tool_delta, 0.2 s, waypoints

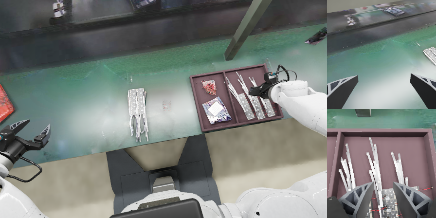R 431 885 328, -8 89 45, 98 0 18, 31. L -468 723 132, 16 60 78, 98 1 -22, 90. Camera 958, 0 97 26, 100 0 0

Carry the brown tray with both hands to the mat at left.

R498538499499503500501
